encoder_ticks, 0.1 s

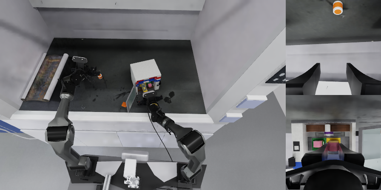R joints 38 104 -57 41 -24 -30, 439 -39 71, 88 32 -36, -33 94 1, 22. L joints 7 101 -92 -22 32 26, 522 309 202, 84 -11 -53, 12 99 0, 46. Camera -86 -37 940, 51 2 -86, 6 -100 1
2483,3236,1394,2514,1769,1704,22,2126,3193,998,1800,2413,2340,46

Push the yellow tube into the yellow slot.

2478,3244,1374,2521,1783,1690,0,2126,3193,998,1800,2413,2340,46
